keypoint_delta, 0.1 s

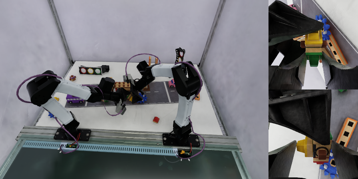R -23 721 686, -75 64 -18, -16 9 98, 76. L -45 710 695, 82 50 26, -48 86 -14, 31. Camera 819, -1 69 73, 100 1 0

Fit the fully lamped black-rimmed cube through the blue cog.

R500500500493504542507496458 L500500500515473505485527496
